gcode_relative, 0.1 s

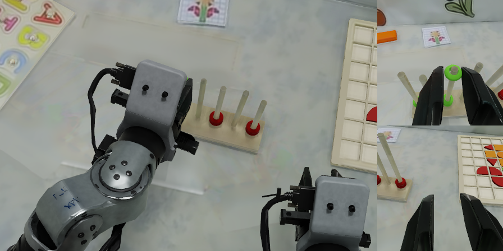R 318 -129 88, 90 12 -42, 13 -99 0, 25. L 385 56 110, 91 -12 -40, -14 -99 -2, 18. Camera 117 -24 711, 34 9 -94, 24 -97 0

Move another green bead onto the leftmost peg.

T1 G91 G1 X0.0 Y0.0 Z0.0 A0.0 B0.0 C0.0 S24.4
T2 G91 G1 X0.4 Y1.6 Z5.5 A0.0 B-0.2 C-0.4 S5.9
